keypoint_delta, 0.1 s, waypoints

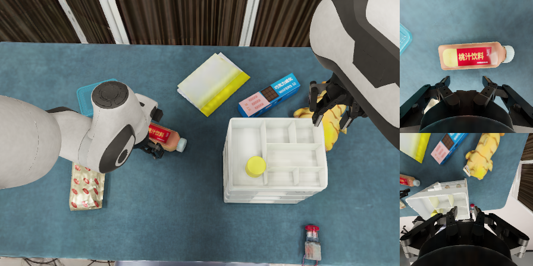R 265 555 249, -4 95 -30, 99 0 -13, 45. L -176 819 276, 0 100 0, 90 0 -44, 85. Camera 852, -1 93 37, 100 1 0

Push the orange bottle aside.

R499506517512496481504496496 L520512530498499497502500505
